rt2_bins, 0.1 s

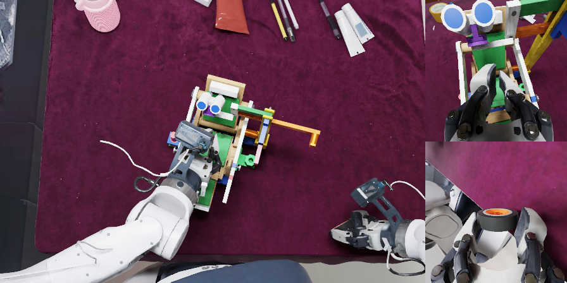R 236 -263 70, 19 64 -74, 44 -73 -52, 59. L 407 26 191, 82 -41 -39, -43 -90 3, 3. Camera 118 21 1326, 24 0 -97, 2 -100 0

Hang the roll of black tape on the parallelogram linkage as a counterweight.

0 136 135 139 148 131 116 218 128 128 128 128 128 128 252
